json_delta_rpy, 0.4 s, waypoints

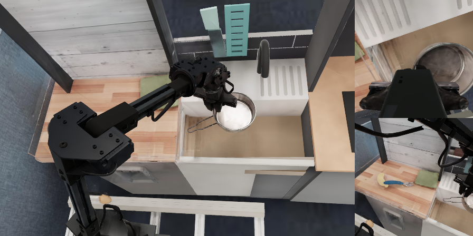R 315 -187 184, 1 0 -100, -25 -97 0, 6. Camera 13 -250 802, 39 22 -90, 13 -98 -18

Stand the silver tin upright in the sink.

{"arm": {"position": {"x": -4.4, "y": -41.0, "z": -30.0}, "rotation": {"roll": 0.4, "pitch": 0.9, "yaw": -0.7}, "grip": 0.00}}
